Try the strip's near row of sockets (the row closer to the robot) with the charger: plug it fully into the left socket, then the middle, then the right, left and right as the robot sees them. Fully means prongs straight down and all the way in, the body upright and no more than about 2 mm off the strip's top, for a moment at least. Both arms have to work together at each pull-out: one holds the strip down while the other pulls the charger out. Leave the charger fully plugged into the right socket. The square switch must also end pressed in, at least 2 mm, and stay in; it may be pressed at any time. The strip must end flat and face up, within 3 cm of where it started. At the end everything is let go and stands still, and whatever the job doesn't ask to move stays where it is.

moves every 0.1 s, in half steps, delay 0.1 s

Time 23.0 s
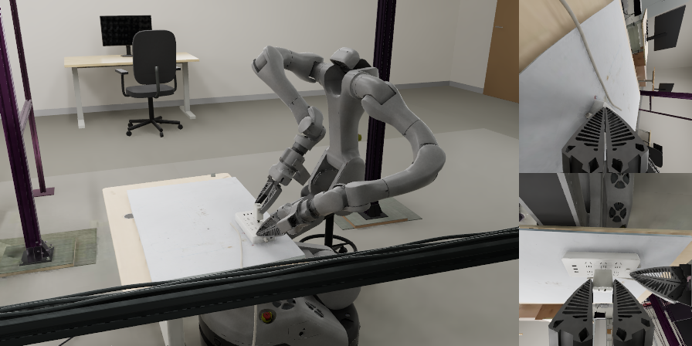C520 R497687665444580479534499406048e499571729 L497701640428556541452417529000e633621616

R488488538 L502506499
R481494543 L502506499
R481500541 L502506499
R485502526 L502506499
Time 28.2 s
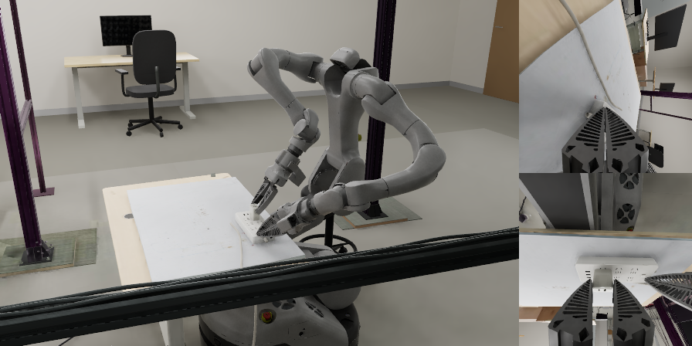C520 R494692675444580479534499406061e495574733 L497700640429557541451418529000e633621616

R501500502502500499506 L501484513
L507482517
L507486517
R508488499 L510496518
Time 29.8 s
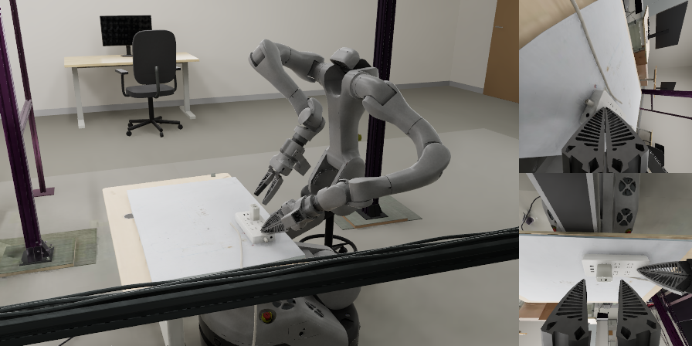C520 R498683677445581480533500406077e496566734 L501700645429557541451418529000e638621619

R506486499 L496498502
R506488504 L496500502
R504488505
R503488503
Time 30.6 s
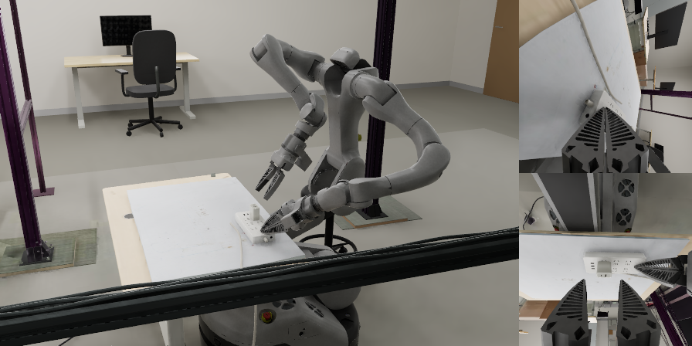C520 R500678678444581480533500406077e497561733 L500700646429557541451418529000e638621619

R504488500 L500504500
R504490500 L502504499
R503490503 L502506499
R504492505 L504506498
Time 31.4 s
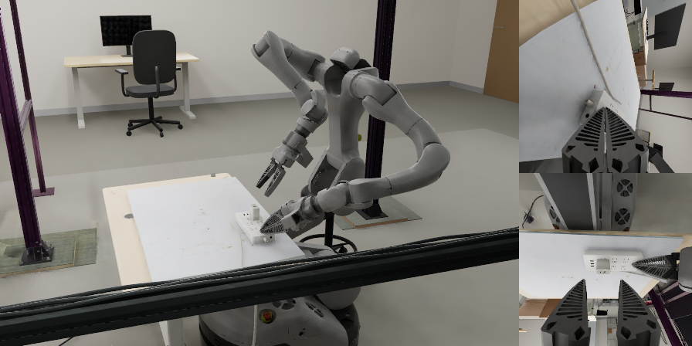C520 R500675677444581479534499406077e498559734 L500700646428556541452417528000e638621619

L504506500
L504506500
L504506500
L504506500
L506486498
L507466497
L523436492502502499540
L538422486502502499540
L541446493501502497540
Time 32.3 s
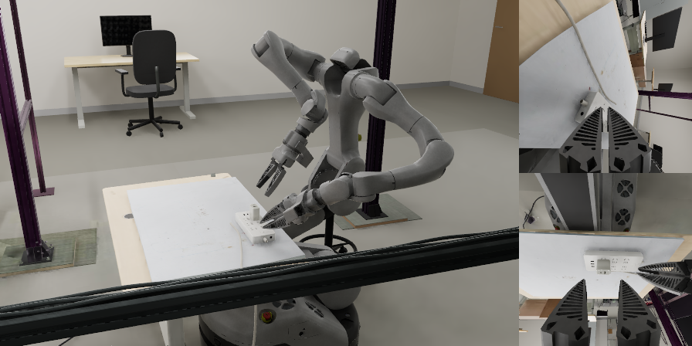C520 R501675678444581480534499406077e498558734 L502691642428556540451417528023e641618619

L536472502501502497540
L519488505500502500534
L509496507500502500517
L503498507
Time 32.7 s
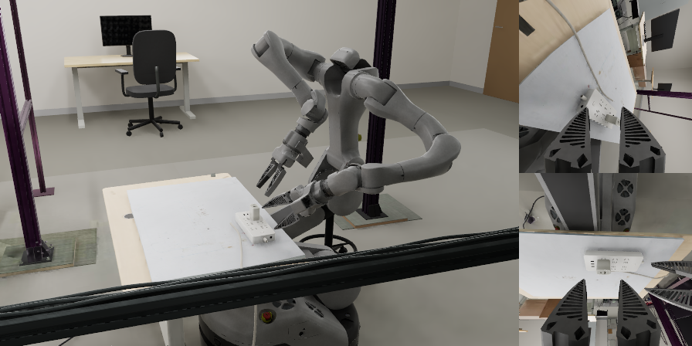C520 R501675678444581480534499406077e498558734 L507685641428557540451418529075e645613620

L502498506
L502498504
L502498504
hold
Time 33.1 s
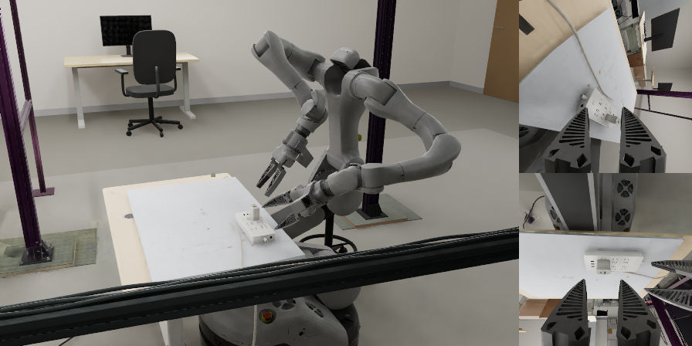C520 R501675678444581480534499406077e498558734 L507686641428557540451418529076e645613620

hold
hold
hold
hold
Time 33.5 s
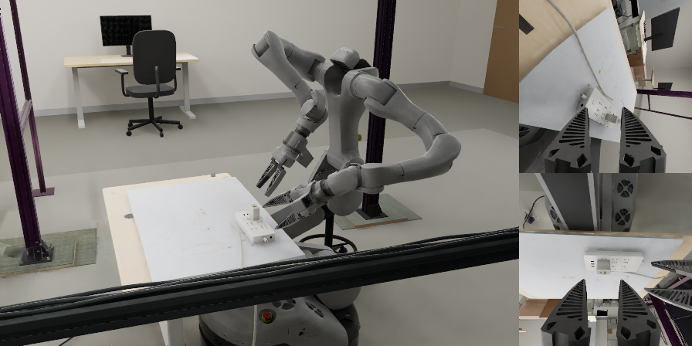C520 R501675678444581480534499406077e498558734 L507685641429557541451418529076e645613620

hold
hold
hold
hold
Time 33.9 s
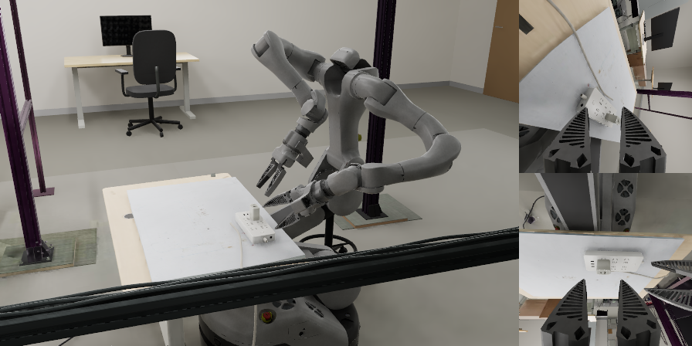C520 R501675678444581480534499406077e498558734 L507685641429557541451418529076e645613620

done
